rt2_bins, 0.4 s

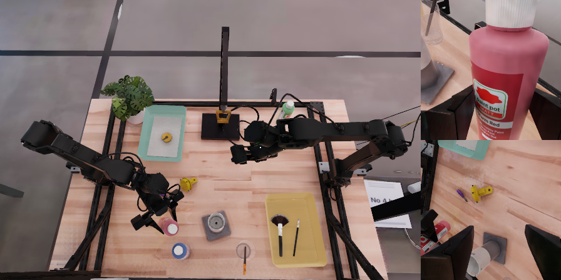R 8 -74 232, 0 58 -82, 33 -77 -54, 49. L -196 162 142, -68 -44 -59, -62 77 13, 48. Camera -296 12 1025, 43 2 -90, 1 -100 -1

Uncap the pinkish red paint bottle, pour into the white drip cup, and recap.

0 128 128 128 128 128 128 94 85 176 111 105 153 45 142
